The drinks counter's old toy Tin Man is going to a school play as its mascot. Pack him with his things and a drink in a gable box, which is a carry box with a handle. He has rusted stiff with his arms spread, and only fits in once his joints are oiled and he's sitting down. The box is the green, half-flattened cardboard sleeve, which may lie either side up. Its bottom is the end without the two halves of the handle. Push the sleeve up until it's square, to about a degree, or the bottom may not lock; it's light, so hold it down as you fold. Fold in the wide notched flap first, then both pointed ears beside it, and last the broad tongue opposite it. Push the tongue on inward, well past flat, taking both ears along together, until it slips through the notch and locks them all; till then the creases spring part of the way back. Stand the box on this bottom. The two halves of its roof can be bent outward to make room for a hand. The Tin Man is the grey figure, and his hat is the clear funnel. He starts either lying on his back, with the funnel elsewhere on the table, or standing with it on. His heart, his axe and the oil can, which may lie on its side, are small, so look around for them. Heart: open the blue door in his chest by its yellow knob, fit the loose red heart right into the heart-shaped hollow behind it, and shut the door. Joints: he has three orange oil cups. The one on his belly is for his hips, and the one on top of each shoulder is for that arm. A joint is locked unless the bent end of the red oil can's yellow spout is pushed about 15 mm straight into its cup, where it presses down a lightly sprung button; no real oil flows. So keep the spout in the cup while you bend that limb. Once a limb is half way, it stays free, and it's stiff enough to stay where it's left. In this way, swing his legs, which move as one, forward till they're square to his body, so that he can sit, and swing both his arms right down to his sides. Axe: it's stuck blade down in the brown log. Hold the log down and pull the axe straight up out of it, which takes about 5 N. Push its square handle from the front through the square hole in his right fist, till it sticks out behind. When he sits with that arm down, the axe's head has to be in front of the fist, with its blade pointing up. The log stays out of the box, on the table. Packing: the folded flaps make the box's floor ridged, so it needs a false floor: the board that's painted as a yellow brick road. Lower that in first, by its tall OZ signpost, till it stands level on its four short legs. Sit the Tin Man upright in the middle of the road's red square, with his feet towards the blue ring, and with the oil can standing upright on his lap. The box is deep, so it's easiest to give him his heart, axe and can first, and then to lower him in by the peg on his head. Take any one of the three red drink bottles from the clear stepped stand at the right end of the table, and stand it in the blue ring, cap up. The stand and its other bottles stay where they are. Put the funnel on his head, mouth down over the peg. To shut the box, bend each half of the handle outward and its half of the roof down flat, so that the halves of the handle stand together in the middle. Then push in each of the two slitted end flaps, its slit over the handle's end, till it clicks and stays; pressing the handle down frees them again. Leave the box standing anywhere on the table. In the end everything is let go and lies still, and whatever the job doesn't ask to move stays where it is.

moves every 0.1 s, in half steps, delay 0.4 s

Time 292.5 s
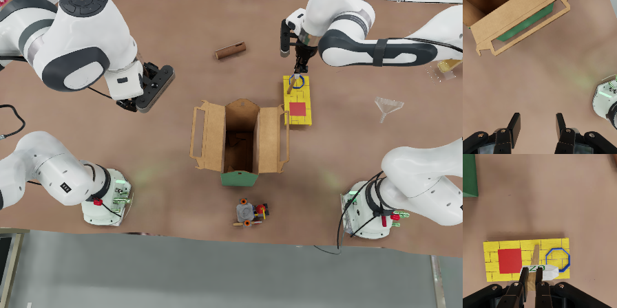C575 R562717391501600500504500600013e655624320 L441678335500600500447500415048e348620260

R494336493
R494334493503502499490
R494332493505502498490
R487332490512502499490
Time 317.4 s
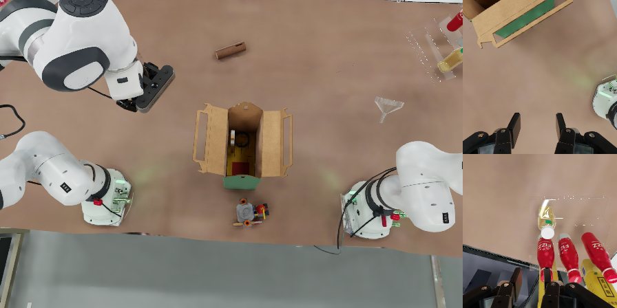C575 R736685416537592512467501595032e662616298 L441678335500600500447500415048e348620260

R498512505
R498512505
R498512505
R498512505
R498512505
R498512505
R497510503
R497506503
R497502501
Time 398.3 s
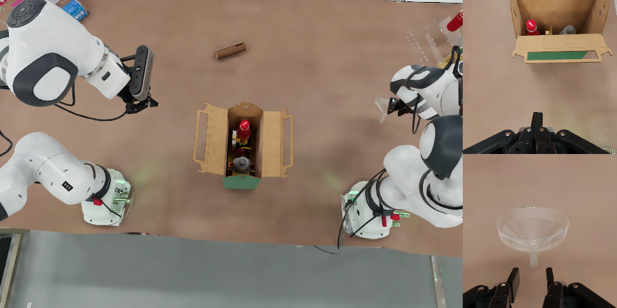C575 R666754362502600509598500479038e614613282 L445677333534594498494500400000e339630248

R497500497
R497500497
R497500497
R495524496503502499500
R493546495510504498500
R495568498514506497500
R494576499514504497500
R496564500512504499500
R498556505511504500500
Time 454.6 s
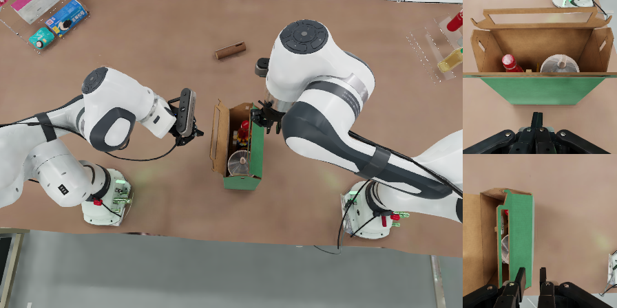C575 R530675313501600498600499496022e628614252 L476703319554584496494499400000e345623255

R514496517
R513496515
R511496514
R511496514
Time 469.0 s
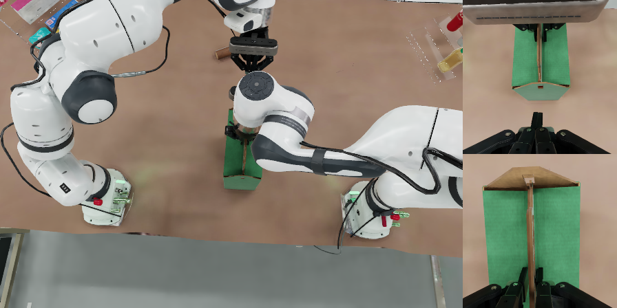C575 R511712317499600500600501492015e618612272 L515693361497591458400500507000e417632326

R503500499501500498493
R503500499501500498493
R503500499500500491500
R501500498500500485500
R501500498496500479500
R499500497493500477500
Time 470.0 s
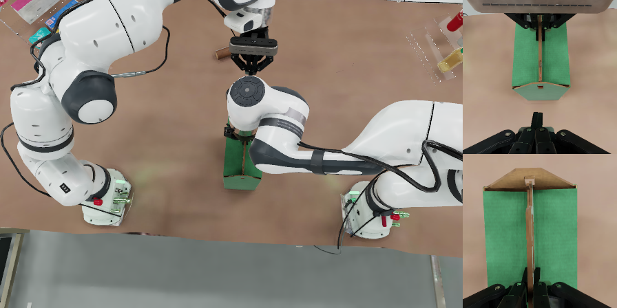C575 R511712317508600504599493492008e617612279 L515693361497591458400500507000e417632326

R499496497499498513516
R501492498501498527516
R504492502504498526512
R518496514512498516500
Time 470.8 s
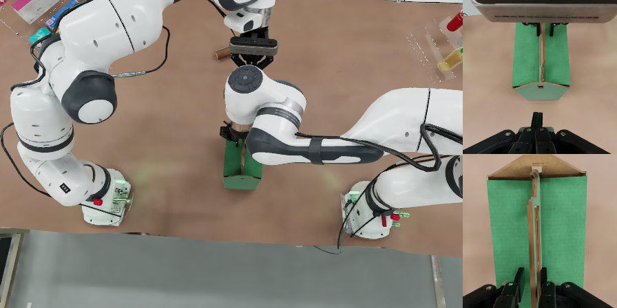C575 R509711315502600495600498492024e617612279 L515693361497591458400500507000e417632326

R507508514
R505506513
R504506511
R505506509
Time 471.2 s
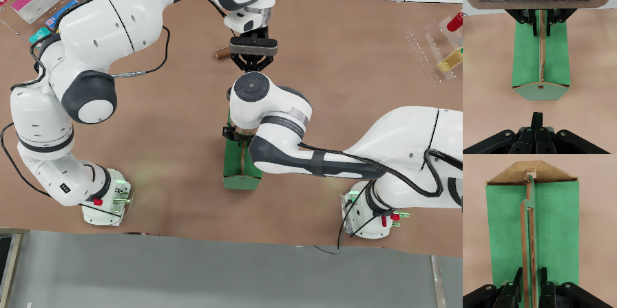C575 R510710315502600499600498491024e618612272 L515693361497591458400500507000e417632326

R505506509
R505506509
R505506509
R505506509
R505506509
R504504506
R503502503
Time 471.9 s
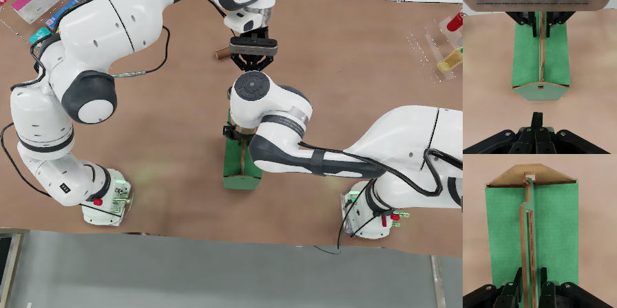C575 R510710316502600499600498492024e618612272 L515693361497591458400500507000e417632326

hold
hold
hold
hold
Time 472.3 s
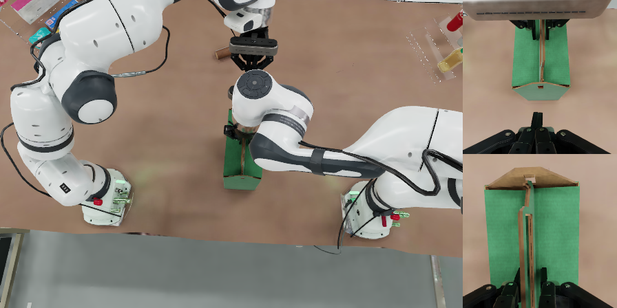C575 R511711317501600499600499493024e618612271 L515693361497591458400500507000e417632326

hold
hold
hold
R500502500500500500482
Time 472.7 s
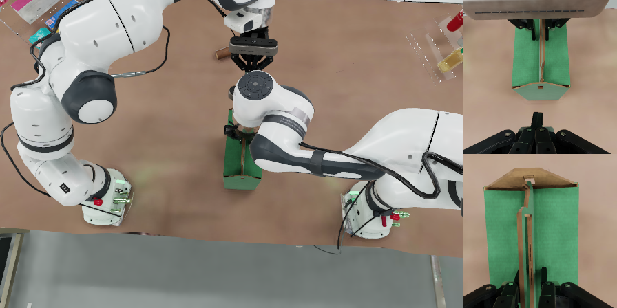C575 R511711317501600500600499493024e618612270 L515693361497591458400500507000e417632326

R500504500500500500482
R500504500500500500486
R500504500
hold
hold
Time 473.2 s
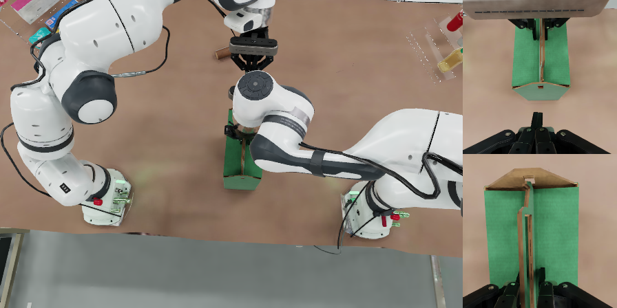C575 R511711317500600500600500493010e618612270 L515693361497591458400500507000e417632326

hold
hold
R500496500500500500521
R500492500500500500521
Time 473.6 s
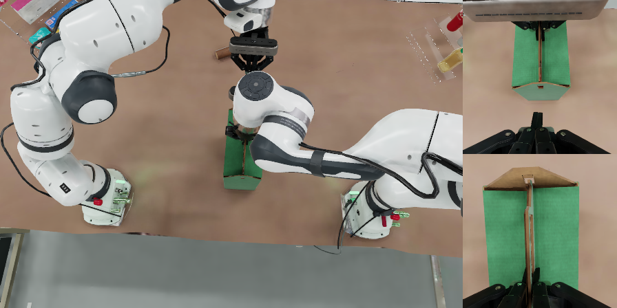C575 R511712317500600500600500492007e618612270 L515693361497591458400500507000e417632326

R500492500500500500518
R500492500500500500509
R501492498
R501492498
R499494497
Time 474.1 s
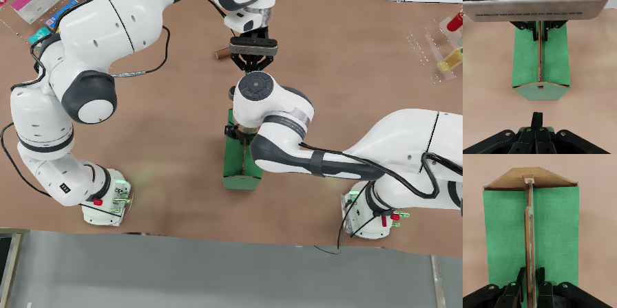C575 R511712317500600500600500492028e618612270 L515693361497591458400500507000e417632326

R500494496
R500496496
R500496496
R500496496
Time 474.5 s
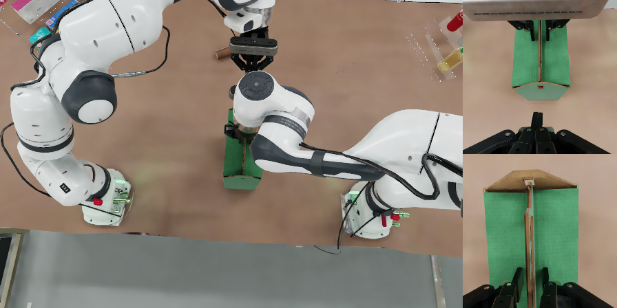C575 R511711318500600501600500492028e618612270 L515693361497591458400500507000e417632326

R500496496
R500496496
R500496496
R500496496
R502496496
R502498496
R503498497
R503498497
R503498497
R503500497
R503500497
R505500498
R505500498
R505500498
R505500498
R503500497
R503500497
R503500497
R503488497499500497506
R503476499499500497506
R503426497
R502384496
R498372460511500500500
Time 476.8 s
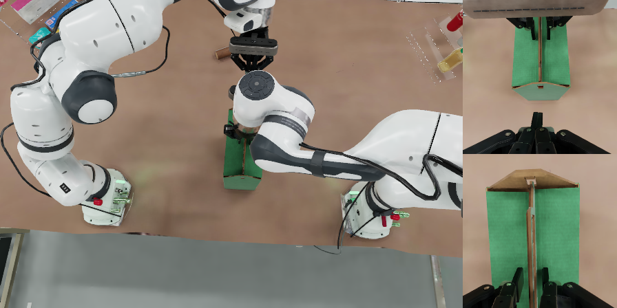C575 R511711317500600500600500492030e618612269 L515693361497591458400500507000e417632326

R496380424522500499500
R497420381534500497490
R500452356544502495490
R503476348550506496480
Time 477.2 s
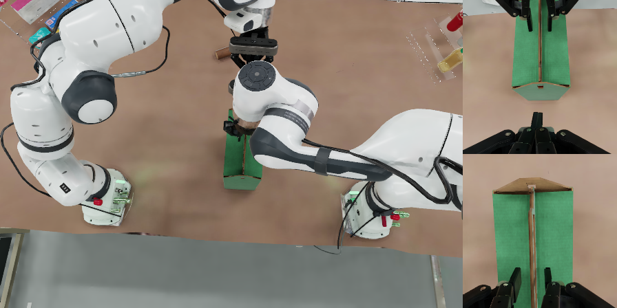C575 R510698316500600499600500492034e619613265 L515693361497591458400500507000e417632326

R501488352553508495487
R502518370553510495480e516554385
R498542384553510495490e505558399
R499540436538508497491
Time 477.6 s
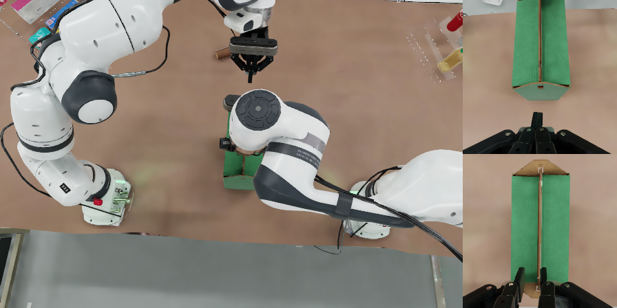C575 R508687294500599515600501497020e623616250 L515693361497591458400500507000e417632326

R500524480525508498500
R497506516513508499500
R495500531507508499500
R496502529503508499500
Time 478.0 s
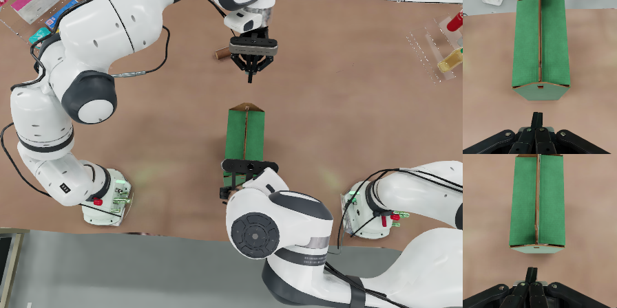C575 R508691271501593537600500496000e627623234 L515693361497591458400500507000e417632326

R497502523503506499500
R495502515
R496502514
R496502514
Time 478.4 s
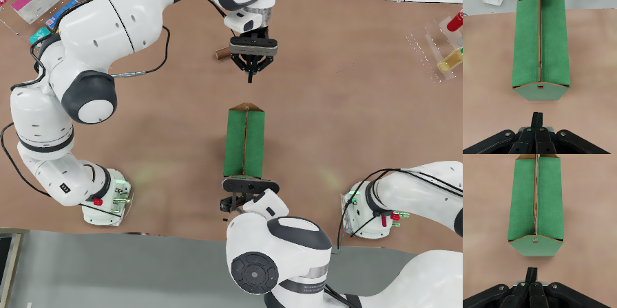C575 R508691271502591541600501495000e627626229 L515693361497591458400500507000e417632326

R496502514
R496502514
R496502514
R495504511
R496506505
R496506500
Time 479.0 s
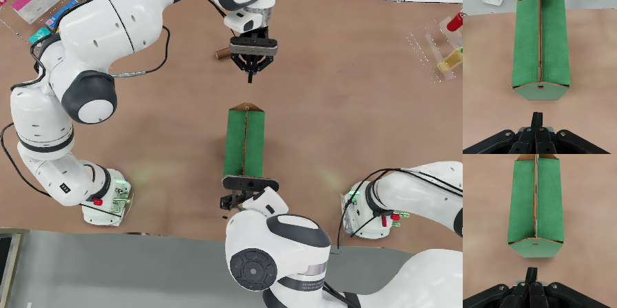C575 R508691271502591542600501495000e627626230 L515693361497591458400500507000e417632326

R495504498
R495502496
R495502496
R495502496
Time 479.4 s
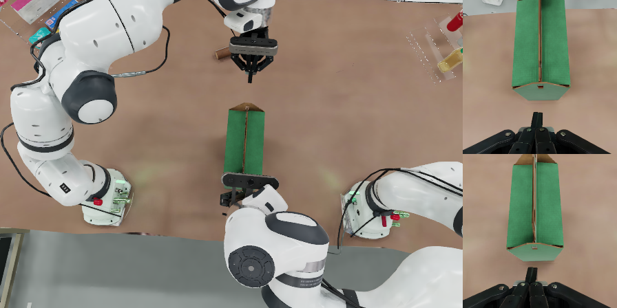C575 R508691273503591542600500493000e626625230 L515693361497591458400500507000e417632326

R495502496
R495502496
R495502498
R495500498
R496500500
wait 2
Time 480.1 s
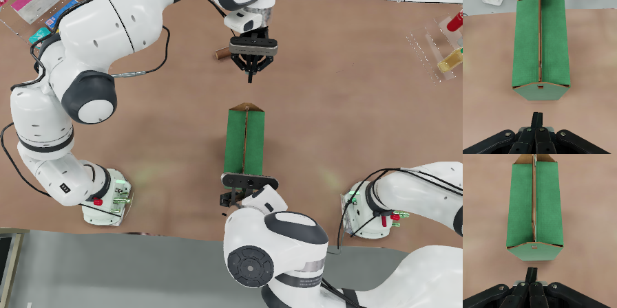C575 R508692273503591542600500493000e626625231 L515693361497591458400500507000e417632326

hold
R499520508 L500520491
R499540517 L499540482
R500558526 L499556471
R498568534 L495562461
R499558548 L490548448
R500544555 L487530440
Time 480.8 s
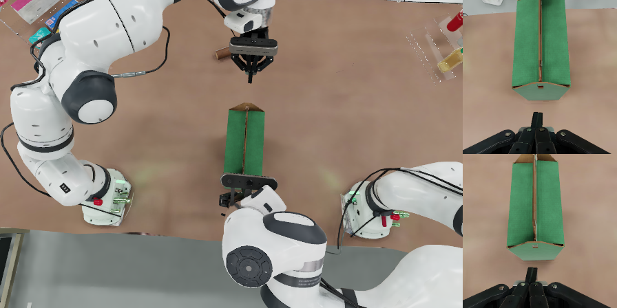C575 R508693273504591542600499493000e625625231 L515694361497591458400500507000e416631326

R500528546 L486514448
R497516531 L485502465
R496510518 L486498481
R497506516501494503500 L489498484
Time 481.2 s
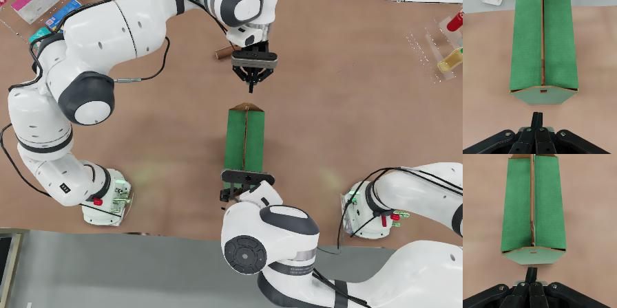C575 R508700278505590542600499491000e624625231 L516703355497590457400500507000e416630325

R498504519501494503500 L494498484
R500504524501494503500 L495500481
R501504529501494503500 L496500479
R500504530501494503500 L497500477
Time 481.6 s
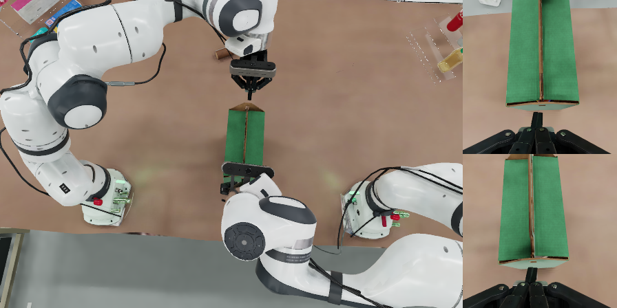C575 R508702281505591542600499490000e623625232 L515704351497591458400500508000e414627322

R500504530499494502500 L495500476
R500506530500494500500 L495500476
R500506530500494500500 L495502476
R501508529501494503500 L497502477
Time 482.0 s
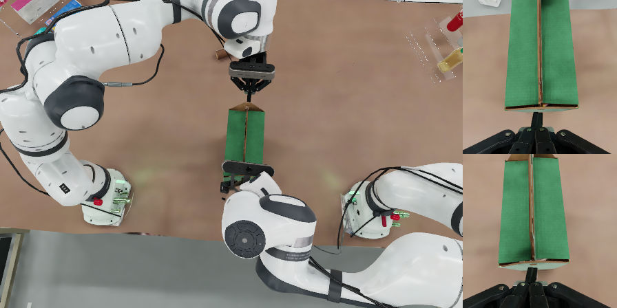C575 R508702283505591542599500490000e623624232 L514704349497590457400500508000e413626321

R501508529501494503500 L497502477
R501510527501492503500 L496504474
R501510527501492503500 L496506470
R502512531501494503500 L496508465
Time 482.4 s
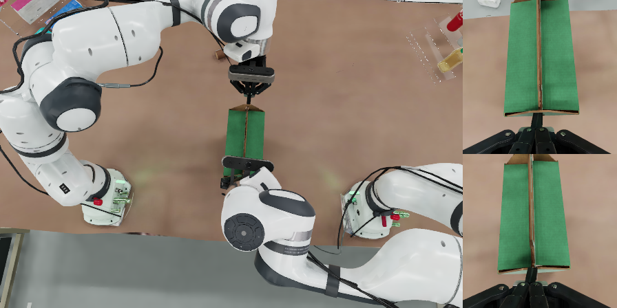C575 R508702285505591542599499490000e623624233 L514704348497591458400501508000e412625320

R504514537501494503500 L495512461
R504512537 L495512461
R504512537 L495510461
R506512537 L493510460496498505500
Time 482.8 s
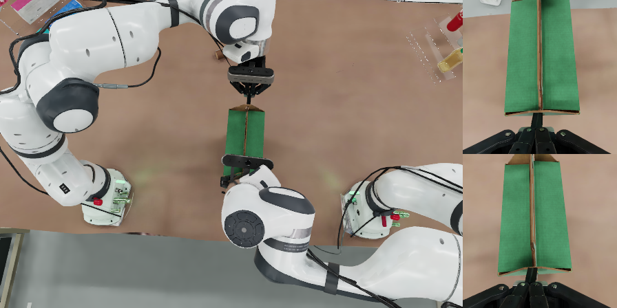C575 R508703286505591541600499490000e622624234 L514704348498591459400502508000e411624319

R506512535 L493510460496498505500
R506510535 L493510460496498505500
R506510535 L493510460495500507500
R506510535 L493510460495500507500
